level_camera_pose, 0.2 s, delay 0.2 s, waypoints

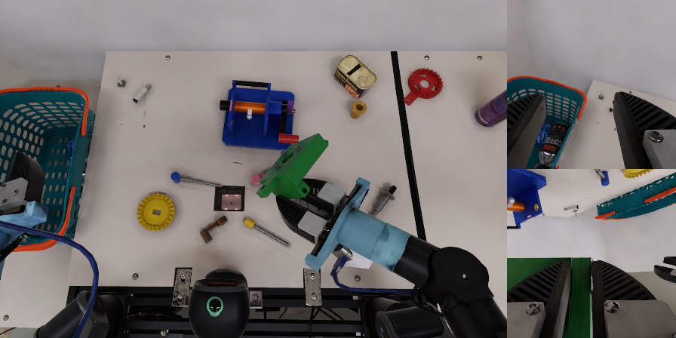R 52 489 101, -78 36 51, -60 -20 -77, 18. L -363 401 121, -21 27 94, 95 -15 26, 61. Camera 685, -1 96 29, 100 1 0
R513622275422536551440480423018 L409600280479527594595485526061

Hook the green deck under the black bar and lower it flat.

R513623274421537550441478423000 L410600280479526594596485526060
